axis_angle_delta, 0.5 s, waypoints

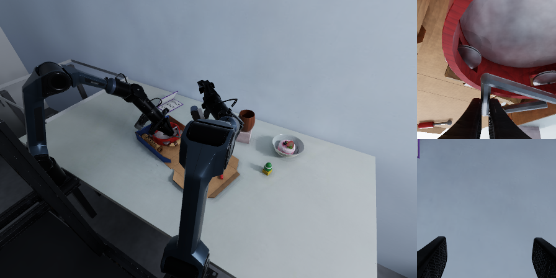R 490 -40 254, 56 83 4, -25 12 96, 69. L 397 77 64, 18 -54 -82, 95 32 0, 6. Camera -109 -429 657, 63 39 -67, 52 -85 0

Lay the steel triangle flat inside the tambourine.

right position: 0.0 0.0 0.0; gripper: 7.0
left position: 0.0 3.6 1.4; rotation: -0.52 -0.05 0.85 2.3; gripper: 0.0
